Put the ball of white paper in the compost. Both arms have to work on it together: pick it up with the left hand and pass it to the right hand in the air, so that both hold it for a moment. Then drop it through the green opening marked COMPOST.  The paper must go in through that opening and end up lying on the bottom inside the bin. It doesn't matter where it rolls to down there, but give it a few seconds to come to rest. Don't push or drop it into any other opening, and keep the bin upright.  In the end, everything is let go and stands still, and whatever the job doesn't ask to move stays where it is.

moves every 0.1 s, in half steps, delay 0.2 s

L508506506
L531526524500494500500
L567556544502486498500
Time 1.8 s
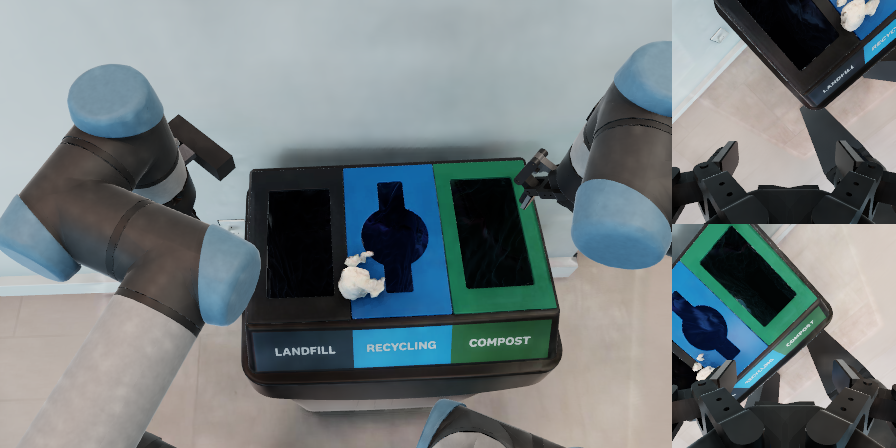C564 R571674334499600501575501434085 L448678331498600497575499434085

L601590561502478498500
L630616561502474498500
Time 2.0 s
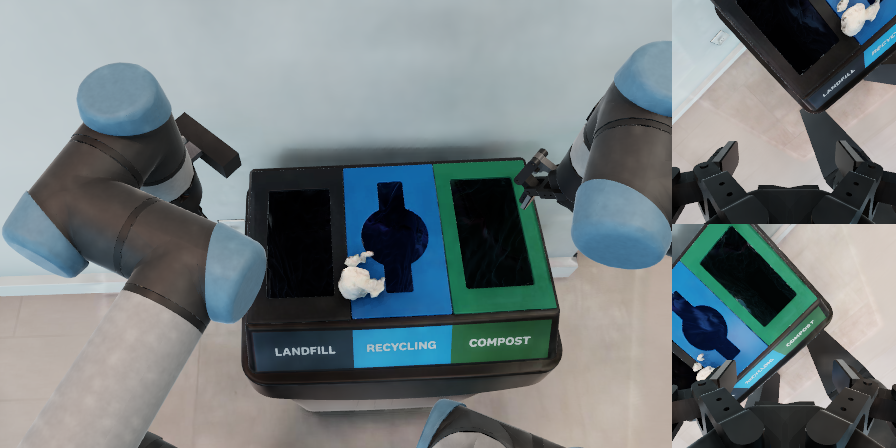C564 R571674334499600501575501434085 L453682335499600498578500437085

L647636552500472498500
L656648533500470496500
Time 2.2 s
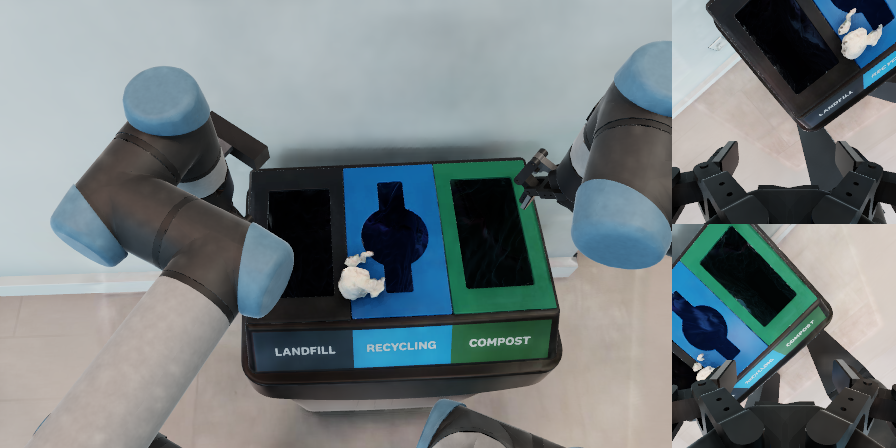C564 R571674334499600501575501434085 L464691341500600499582500443085

L655654512498470496500
L646650490498470496500
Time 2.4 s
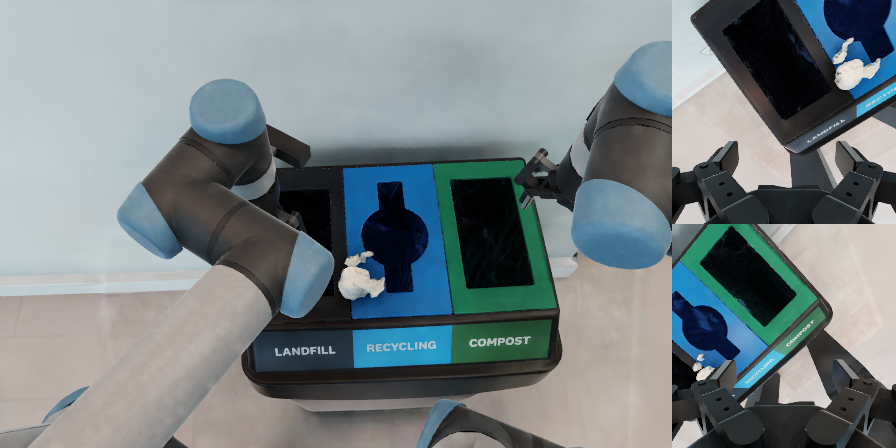C564 R571674334499600501575501434085 L478704345501600499587499451085

L627638473498472496500
L600618464498476496500
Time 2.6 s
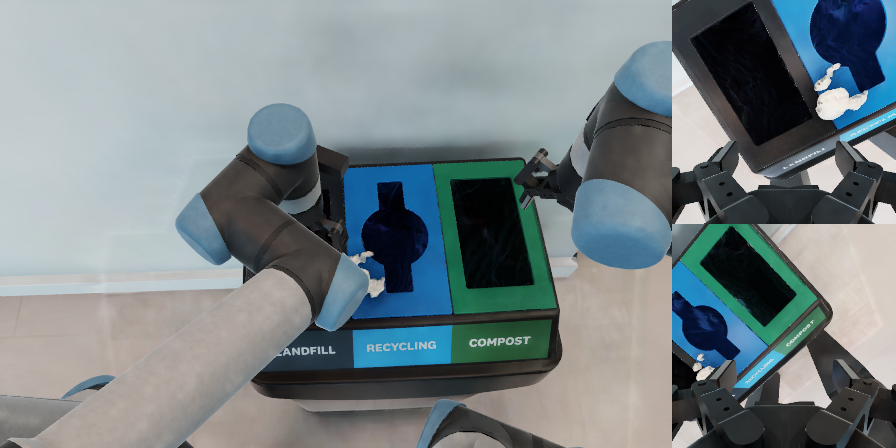C564 R571674334499600501575501434085 L492717345503600499591497460085

L572592466496482498500
L543558474496488500500
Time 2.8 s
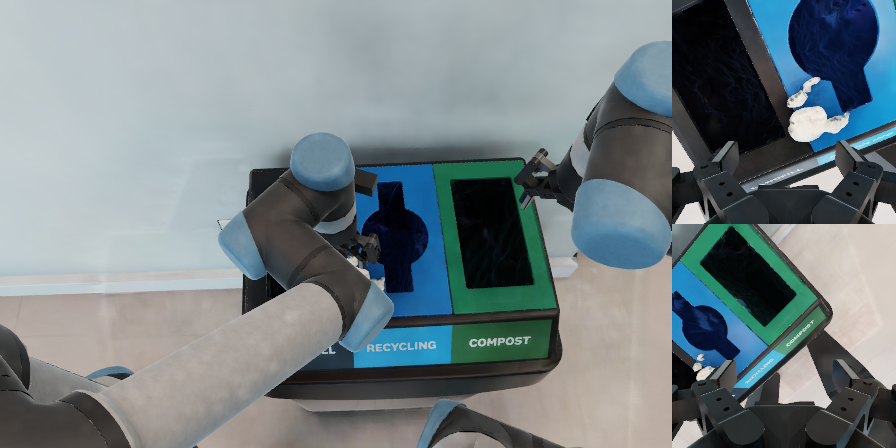C564 R571674334499600501575501434085 L502728343505600500594495467085

L517528485498494500500
L502512492
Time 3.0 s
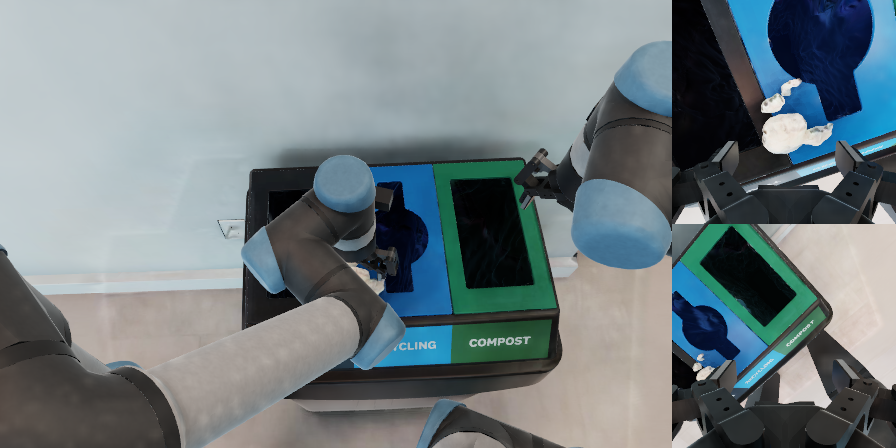C564 R571674334499600501575501434085 L507734340505600499596495472085

L496506494
L498504494
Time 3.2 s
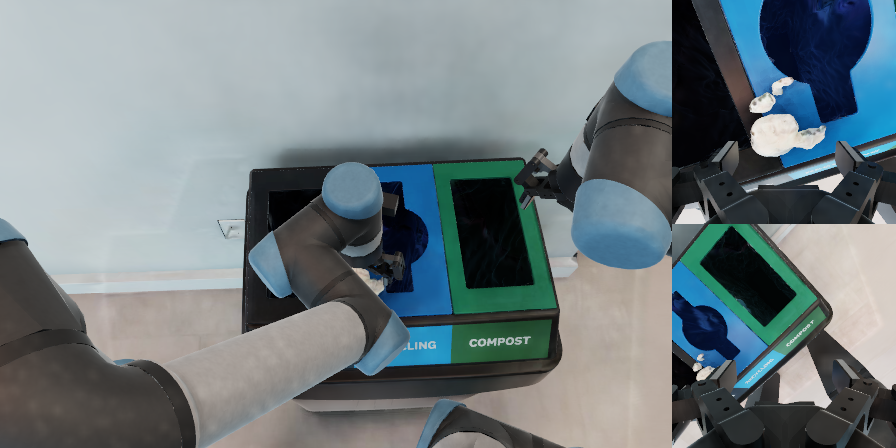C564 R571674334499600501575501434085 L508735340506600499596494472085

L498504496
L498504496
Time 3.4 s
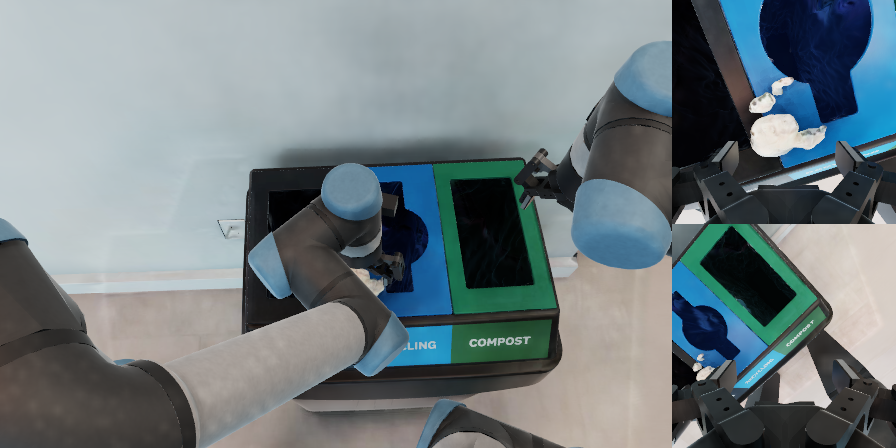C564 R571674334498600501575502434085 L508736339505600499596494472085

L496504496
L498504496
L498502496
L498502496
L496502496
L498502498
L498502498
L498502498
L496504496
L496504496
L498502498
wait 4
R496504500502500502500 L498506498
R492508502502500504500 L498512496
R486514505504498508500 L500520496
R482516507506498508500 L502526496
R480520505509496510500 L502530498
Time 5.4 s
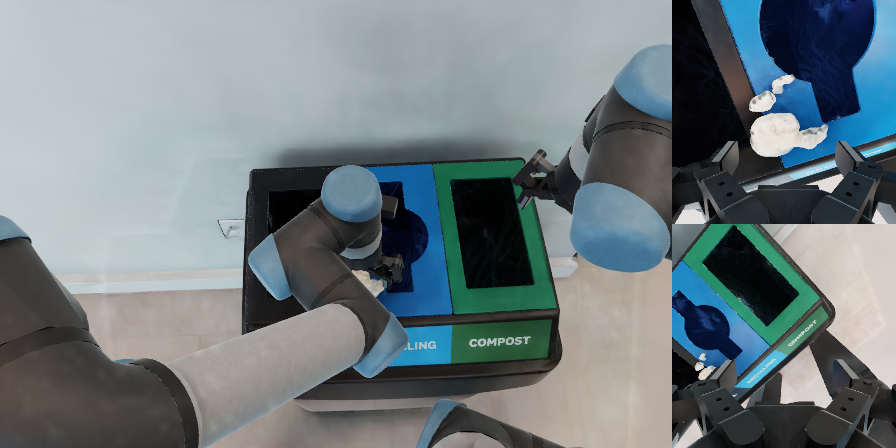C564 R570675334497600502575504434085 L508737339505600499596494472085

R480520505509498510500 L502532498
R480520505507498512500 L502530498
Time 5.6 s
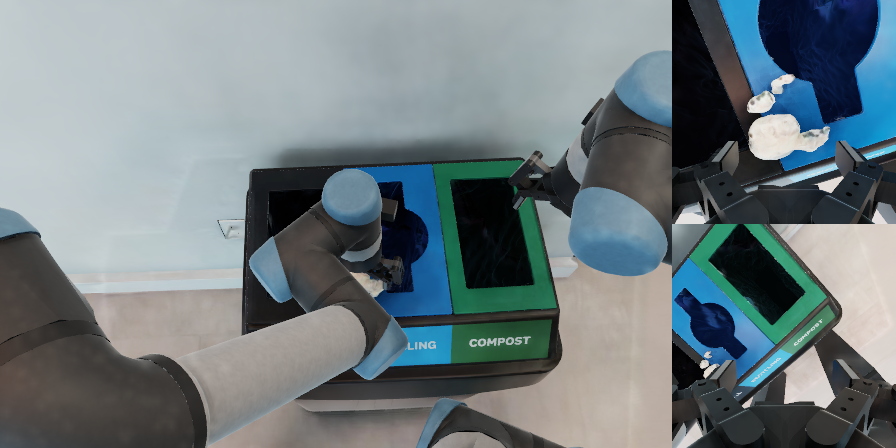C564 R568677335494600505576507435085 L508740339505600499596494472085

R478520507507498510500 L502530496
R478520507509498510480 L500526496
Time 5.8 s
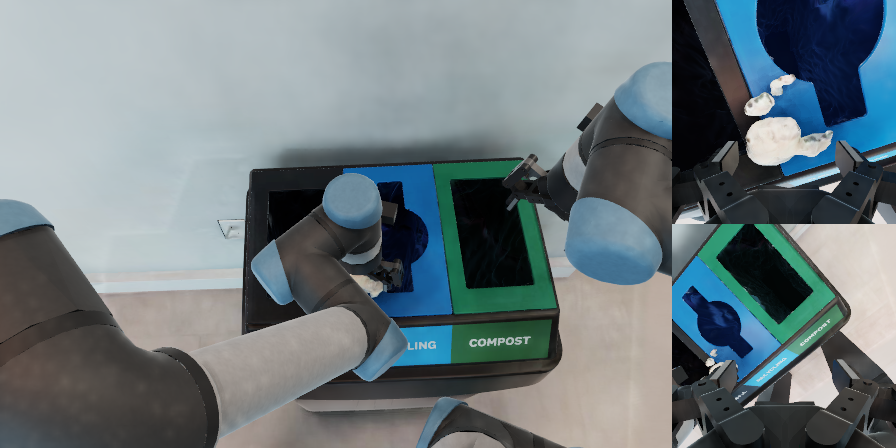C564 R566679336491599507576512436085 L508742339505600499596494472085

R478520505509498510480 L500524496
R480520505509498510483 L500518498
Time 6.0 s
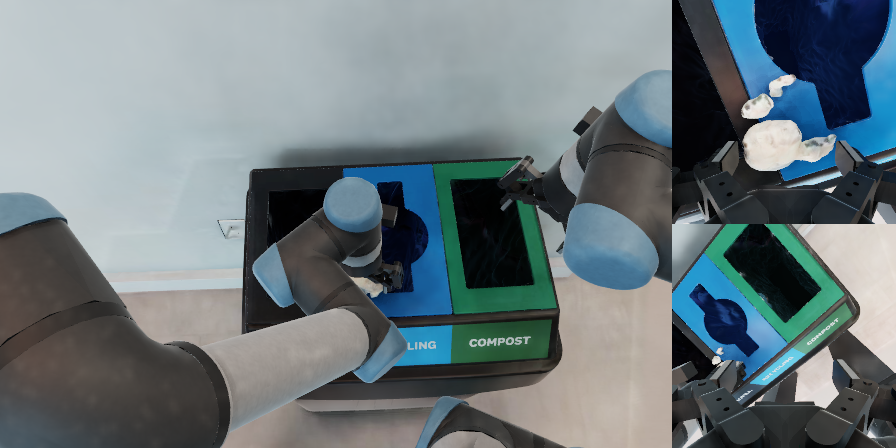C564 R564680336488599509576515437083 L508744339505600499596494472085

R480520505507496510500 L500514498
R480520507509496510500 L500510498
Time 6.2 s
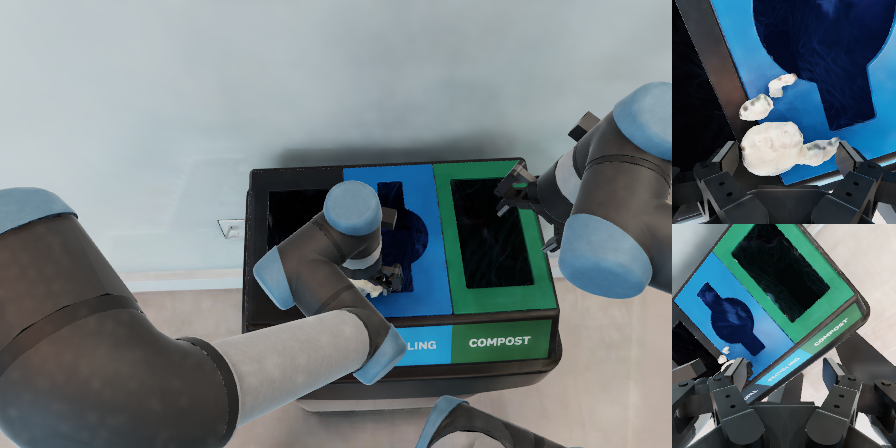C564 R562682337484598511576519437065 L508746339505600499596494472085

R480520507509498512500 L500508498
R480520505509498510500 L500504498
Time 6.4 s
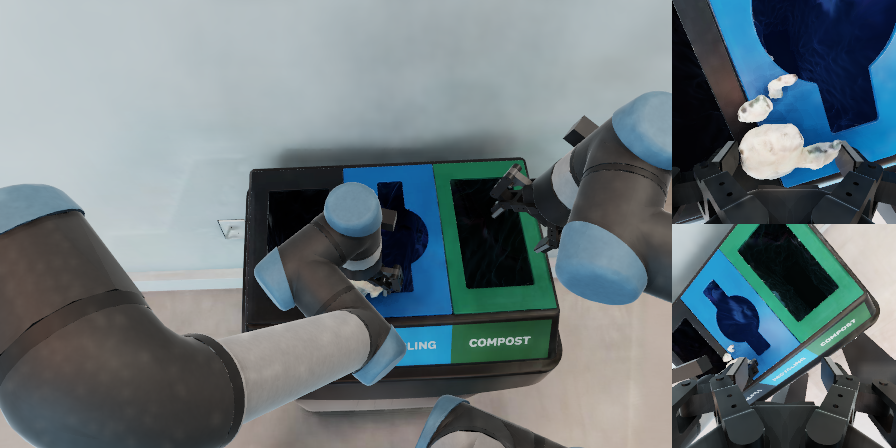C564 R561684337481597513576523439065 L508747339505600499596494472085

R480520505507498510500
R478518505507498510500 L500502498500498500460
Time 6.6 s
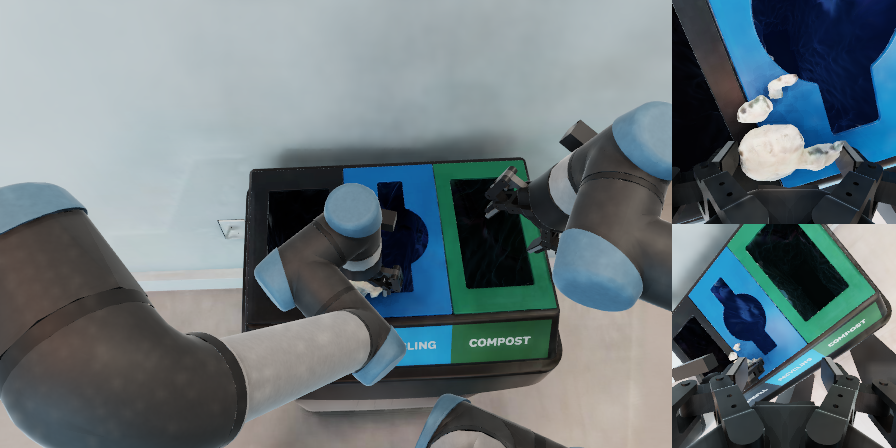C564 R559686338478596516575527440065 L508747339505600499596494472085

R478520507509498512500 L500502498500498500460
R478520507509498512500 L500502498500500500460
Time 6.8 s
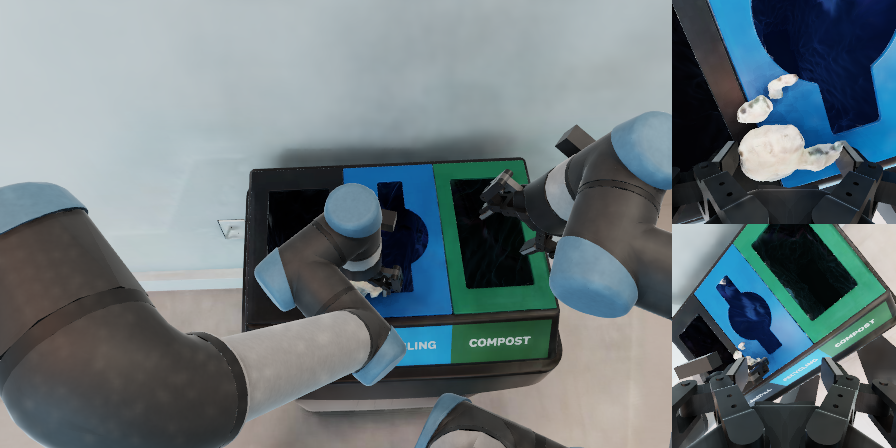C564 R557687339475595518575530441065 L508747339505600499596494473082

R480520507509496510500 L500502498500500502460
R480518505507498510500 L500502498500500502460
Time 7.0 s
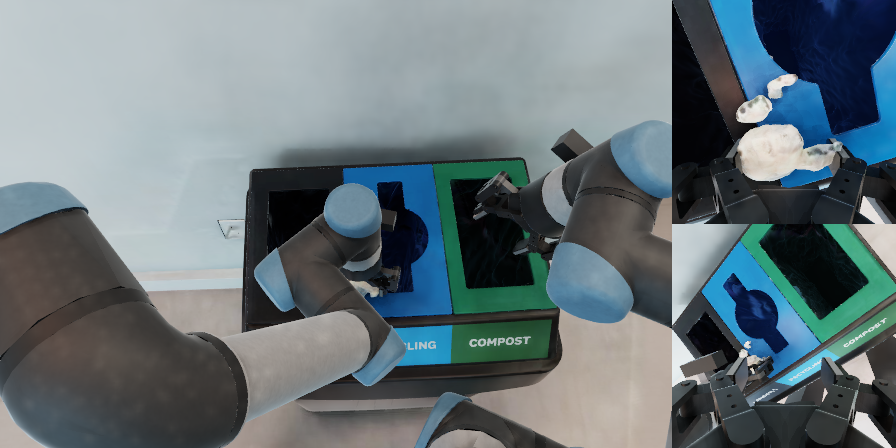C564 R555689339472594520574535443065 L508747339506600499596494473069

R480520505509498510500 L500502498500500502460
R480520505509498510500 L500496498
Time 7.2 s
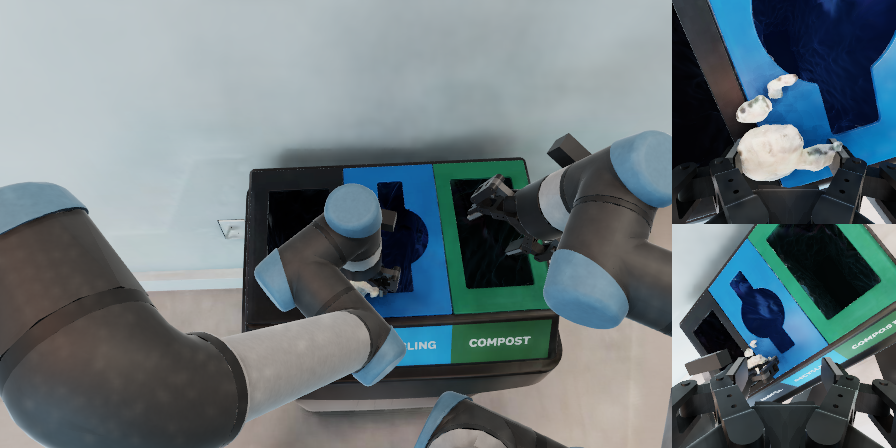C564 R553691340469592522574538444065 L508747339505600499596495473069

R480520507509498510500 L500492498
R480520507507498510500 L502482500496496498490
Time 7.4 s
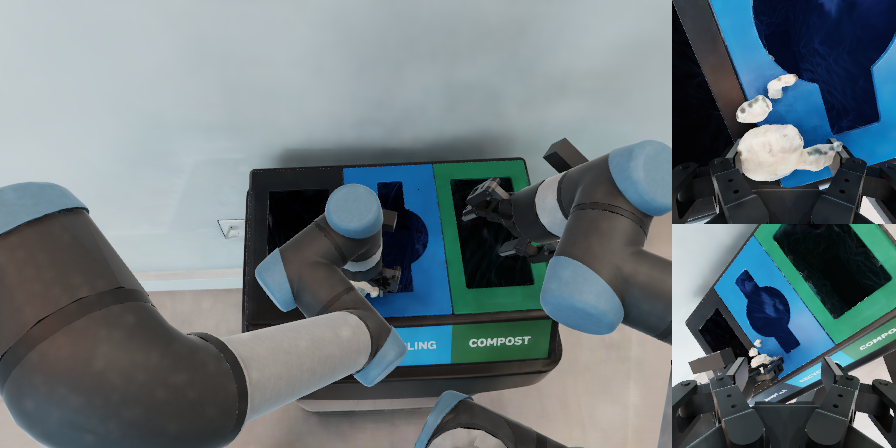C564 R551692340466591524573542446065 L508747339505600499596495473069

R480520507507498510500 L504476502494494496490
R478520505507496510500 L506470506488486495490
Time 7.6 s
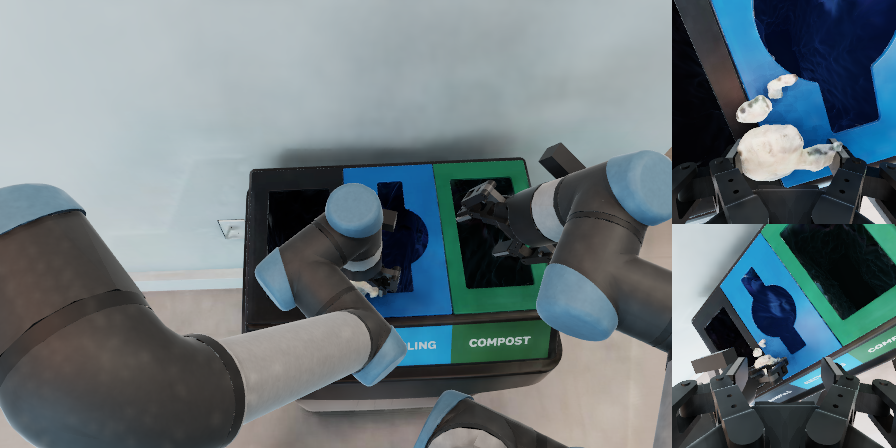C564 R550694341463589526572545447065 L508746339505600498596495473069

R478520505509498512500 L506470508486482495490
R480520507509498512500 L509472510480472493490
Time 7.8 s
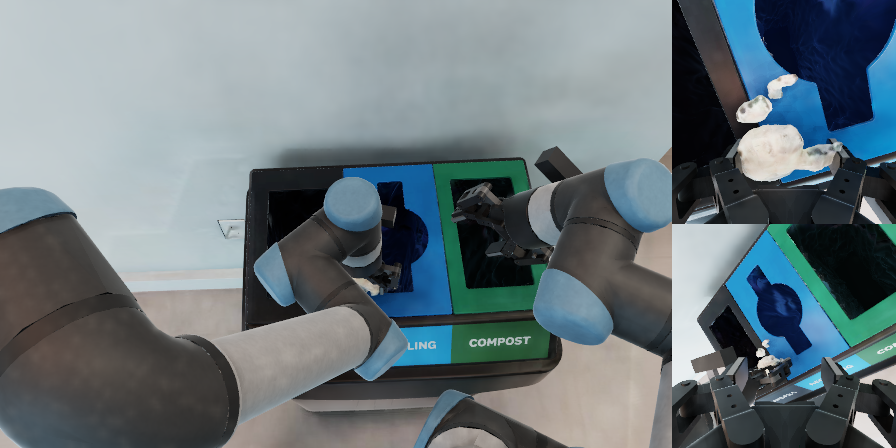C564 R548696342460587527571548449065 L509744339506600495597493477069

R480520507509498510500 L511472509475470491490
R480520507507496510500 L513474511471466492490
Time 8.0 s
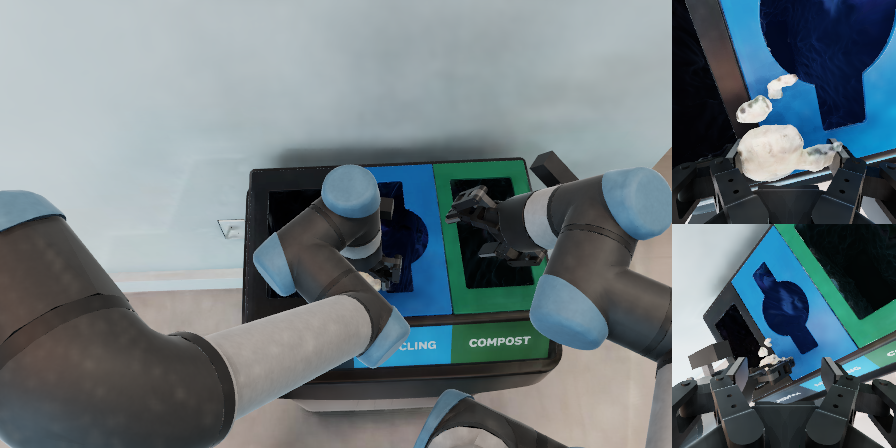C564 R546697342457585530569553451065 L509741340509599490598490484068

R480520505507498510500 L513476513471468492490
R480522507507498512500 L513478515473466491490
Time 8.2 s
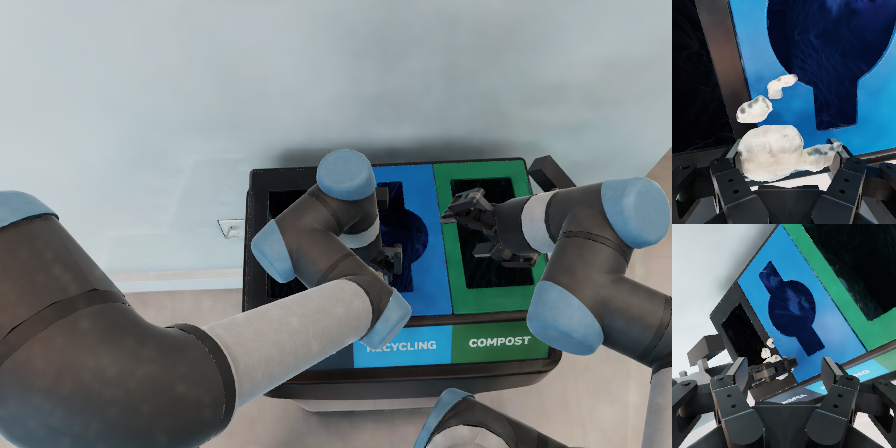C564 R544699343454583531569555453065 L511739340513598482599486495068

R480520507509498510500 L513480515473468491490
R478520507509498510500 L513480517473466491490
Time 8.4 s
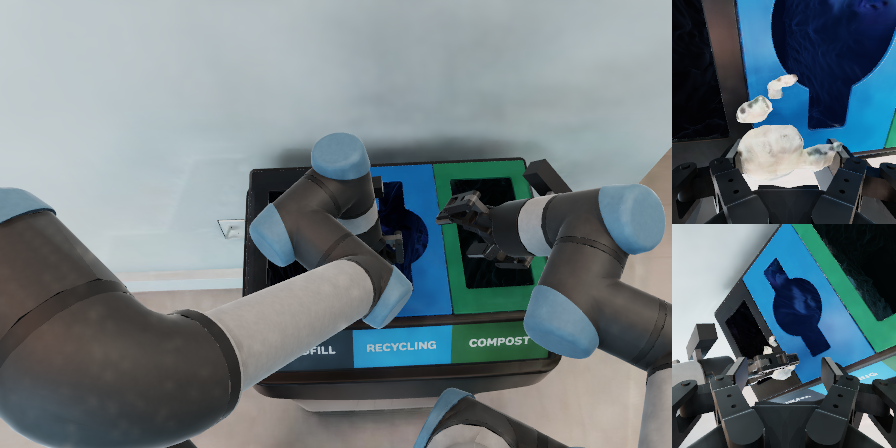C564 R542701343451581533567559454065 L512737342518595475598483507068

R478520505507498510500 L513482517471468492490
R478522505507498512500 L515482517473466491490
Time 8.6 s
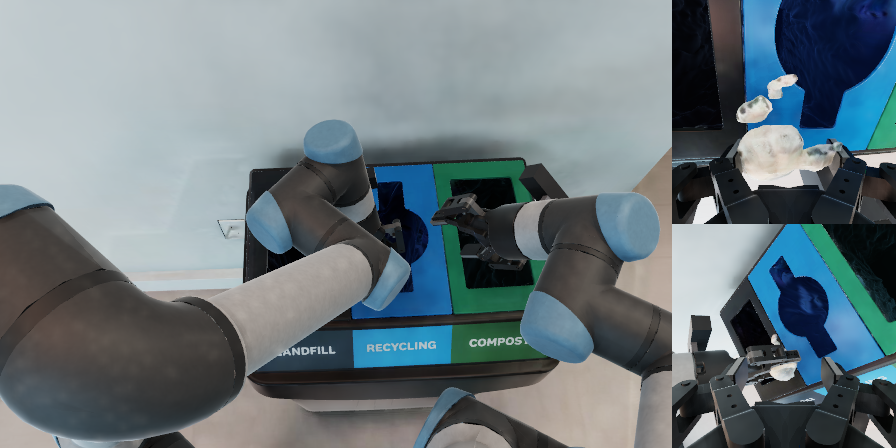C564 R540702344449579535566562457065 L513735343523592470597482518068

R480522505507496512500 L515482517473468491490
R480520507509496510500 L515482517473466491490
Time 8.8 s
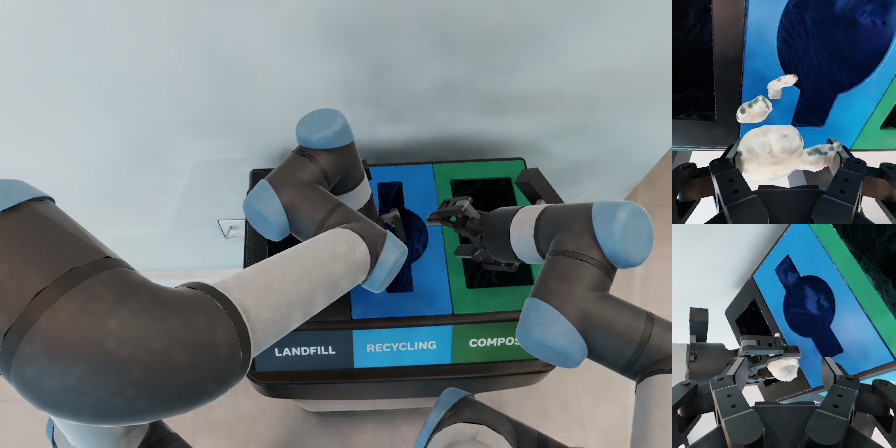C564 R539704345446576536564565458065 L514733344529589464594481530068

R480520507507498510500 L515484519471466492490
R480518507507498510500 L515486519473468491490
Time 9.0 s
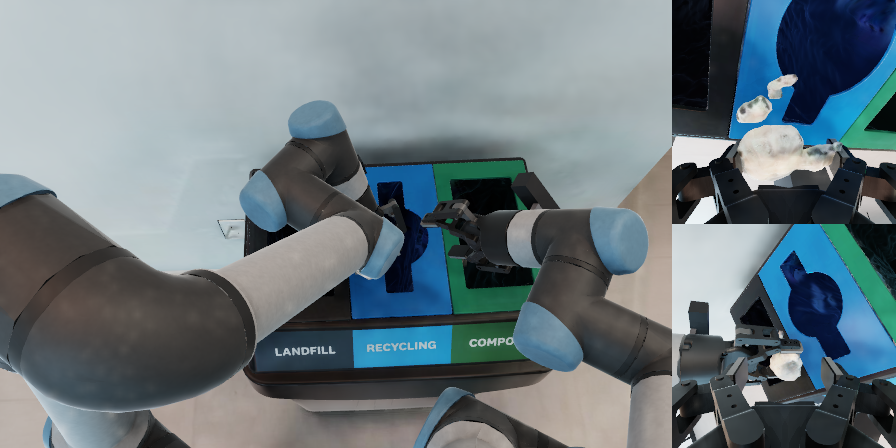C564 R537706345443573537562568461065 L516732346535585461590482541068

R480518505507498510500 L513486519475470491490
R486514503504498508500 L509490514482478495490
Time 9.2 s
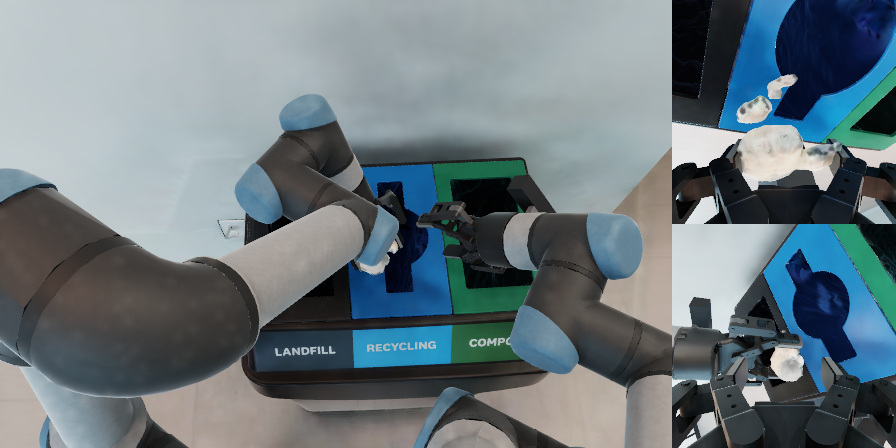C564 R535707346441571538560571463065 L517730347542580457584483551068

R486514503504498506500 L509490512484480495490
R488512503504498506500 L509492512484482495490
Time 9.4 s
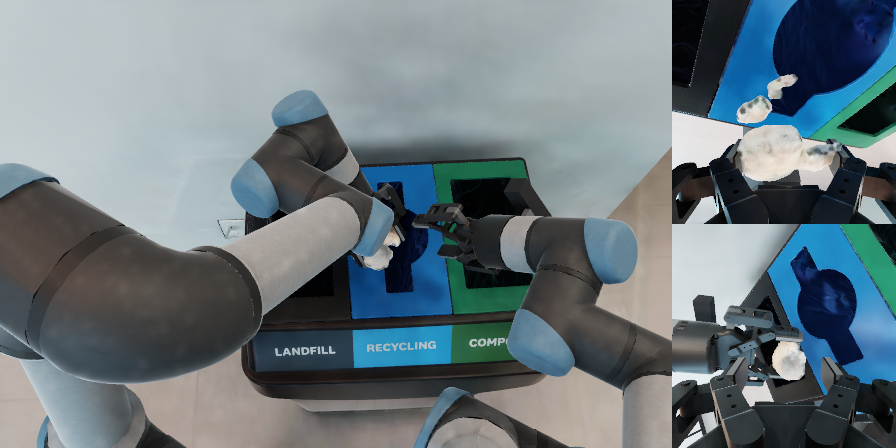C564 R534709347439568539559573465065 L518729349547576456579485559068

R486512503504498506500 L509490514484480495490
R490508503 L507494510488486497490
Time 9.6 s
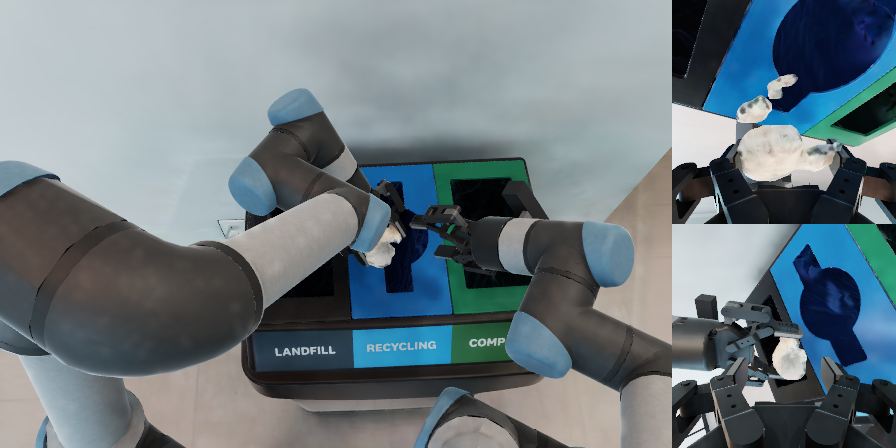C564 R533710347437567540558574466065 L519728349551573455576486564068

R490508503502500504500 L507494510490488497490
R490510503 L507494510490486497490
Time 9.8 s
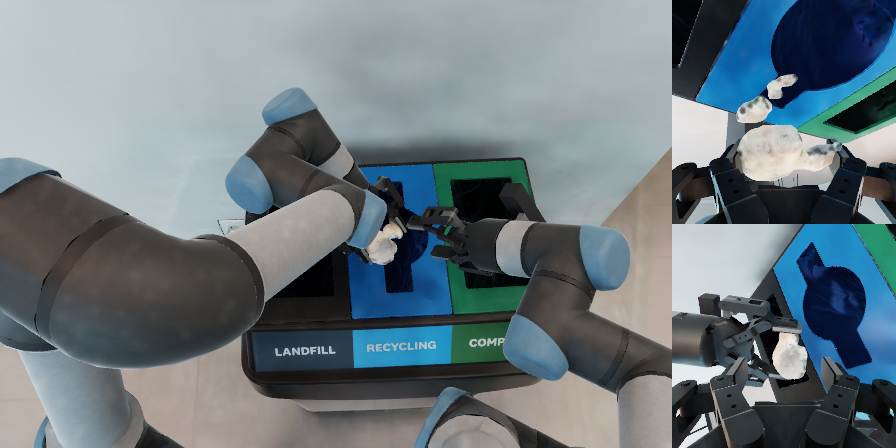C564 R532710347436566540557575467065 L520727350554571454572489568068

R490510501502500504500 L507492512488484497490
R490508503 L505494510490486497490
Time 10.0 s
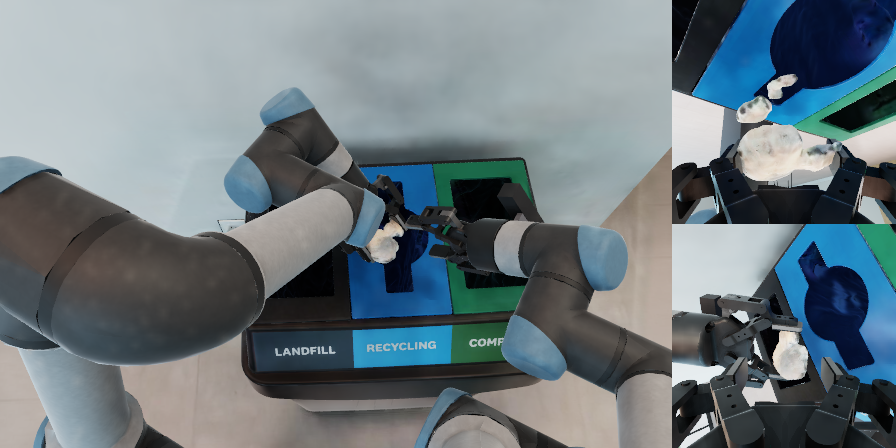C564 R531711348436565541556576468065 L521727351557569454570490571068

R492508500502498504500 L504496508490488497490
R492508502 L504496506492490496490
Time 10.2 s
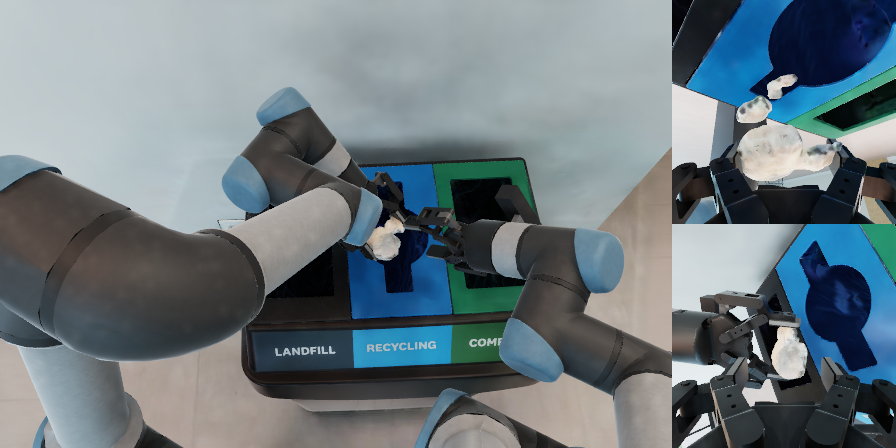C564 R530712348435564541555577468065 L521726352559566454566492574068

R492508500 L502496504492490498490
R494506502 L502496504492492498490
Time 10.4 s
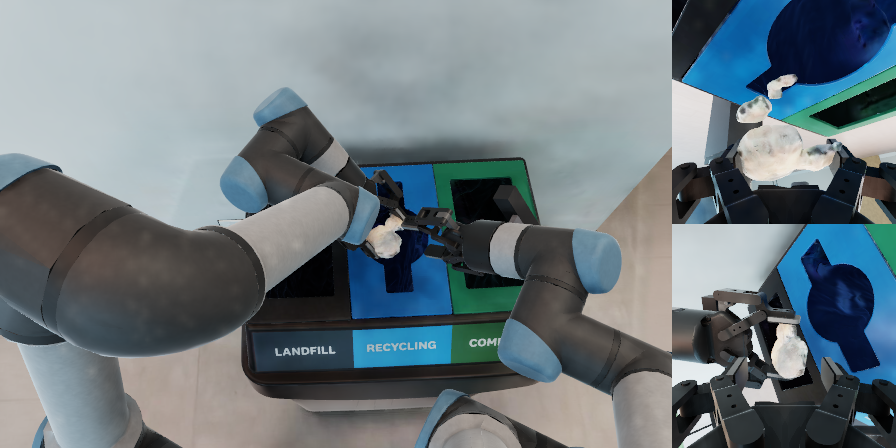C564 R530712348434563541555578469065 L522725352562564455564493577068

R494506500 L500496504492492498490
R494506500500500502500 L502498504494492498490
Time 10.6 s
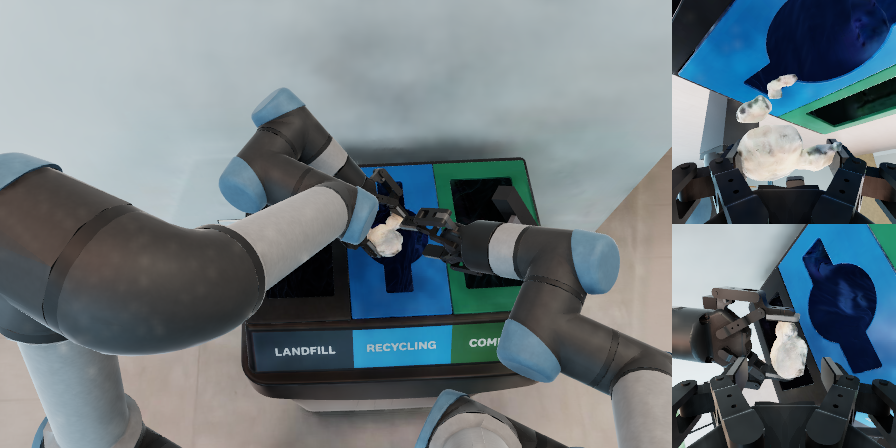C564 R529713348434563541555578469065 L522725353563563455562494579068

R494506498 L500498504494492498490
R494506500 L502498504494492498490
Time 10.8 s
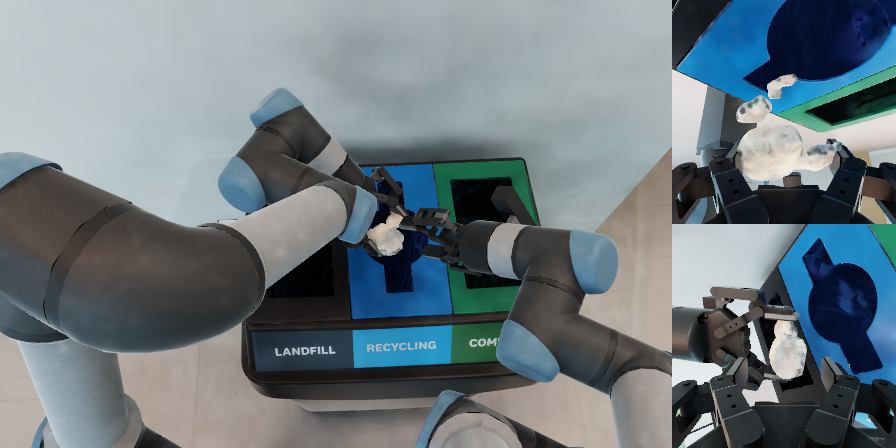C564 R529713349434563541555578469065 L522724353565562455560495580068

R496504500 L500498504494494498490
R494504500 L502498504494494498490
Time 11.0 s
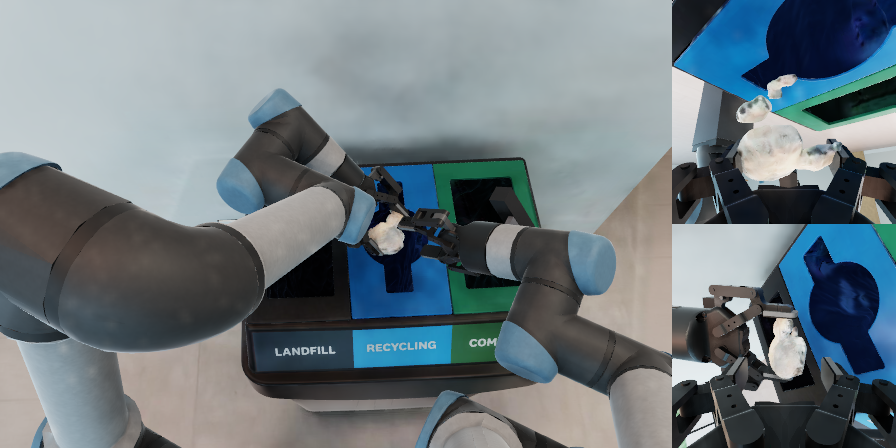C564 R529713349434562542554578469065 L522724353566561455558497581068

R496504500 L500498502494494500490
R494506500500500502500 L500498502496494500490
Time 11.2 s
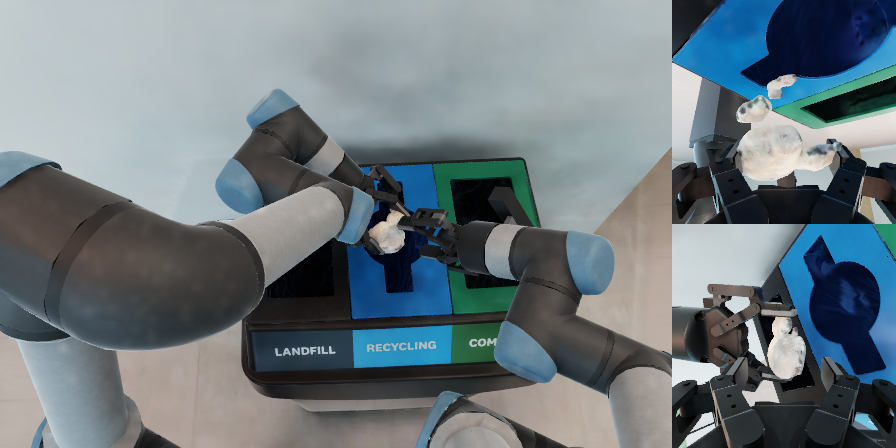C564 R528714349434562542554578469065 L523724354567559456557497582068

R496506500 L500496502496494500490
R494506500 L500496502
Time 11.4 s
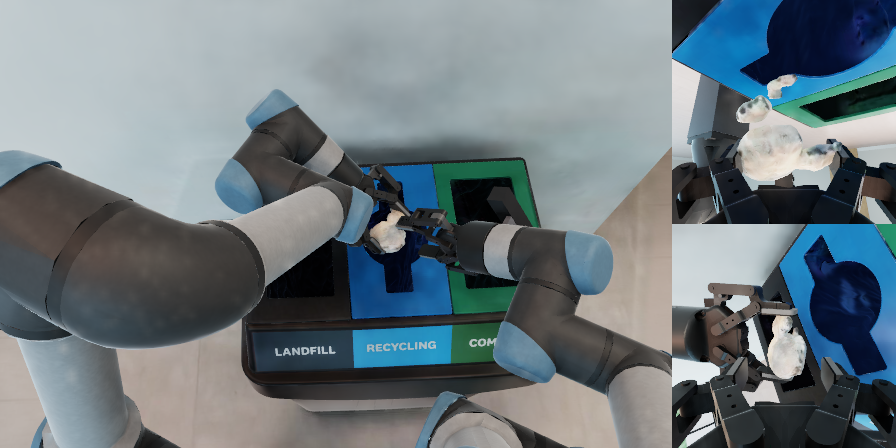C564 R528714349434562542554578469065 L523723354568559456555499583068

R496504500 L500494502496496498490
R496504500 L498496502
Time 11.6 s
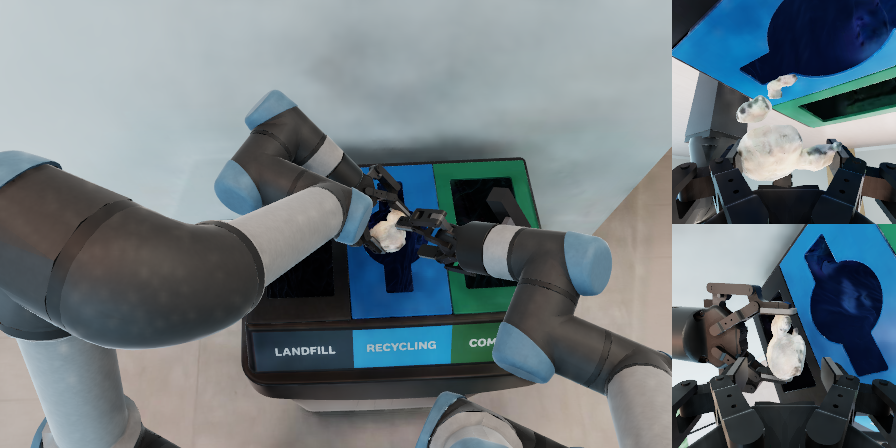C564 R528714349433562542554579469065 L523723354568558456554500584068

hold
hold
